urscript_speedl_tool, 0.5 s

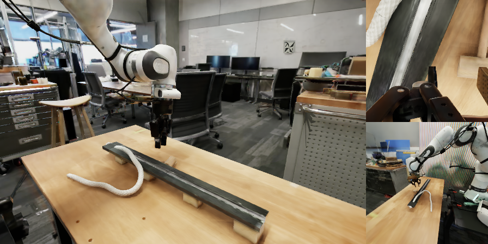R -83 301 668, -6 98 -19, 33 20 92, 40. Camera 410, 0 31 95, 100 0 0

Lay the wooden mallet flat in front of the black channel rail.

speedl(in_tool([0.015, 0.044, -0.001, -0.08, 0.01, 0.06]), a=5)
rq_move(0)
